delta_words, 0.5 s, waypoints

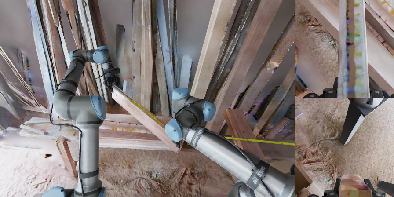R 201 748 383, 13 93 -33, -71 -15 -69, 38. L -229 778 829, 22 89 -40, -71 -14 -69, 38. Camera 1085, 2 72 69, 100 -3 0

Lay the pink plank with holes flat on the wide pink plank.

R right 80 down 9 away 186 tipnear 5 ccw 23 tipleft 14 close 37 L left 62 down 1 near 55 tipnear 19 ccw 30 tipright 9 close 37
